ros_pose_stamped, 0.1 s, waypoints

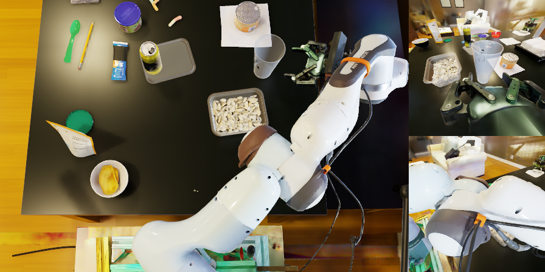R 606 -325 120, 28 86 -42, 95 -31 -1, 87. Camera 38 -53 1416, 25 -1 -97, -1 -100 0
pose: {position: {x: 0.6060, y: -0.3249, z: 0.1204}, orientation: {x: -0.686, y: -0.491, z: -0.433, w: 0.318}}
gripper: {position: 0.0870}

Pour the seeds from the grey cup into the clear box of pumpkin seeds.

pose: {position: {x: 0.6080, y: -0.3229, z: 0.1209}, orientation: {x: -0.686, y: -0.490, z: -0.434, w: 0.317}}
gripper: {position: 0.0876}
